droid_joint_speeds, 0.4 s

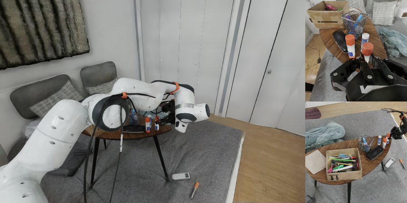R joints -17 46 -18 -75 66 85 56, 688 -135 71, 19 84 -51, 97 -23 -2, 21. Camera -95 -448 597, 83 37 -41, 40 -92 -1

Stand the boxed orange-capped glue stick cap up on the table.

[-0.02, 0.00, 0.02, -0.01, 0.01, 0.00, -0.01, 0.48]
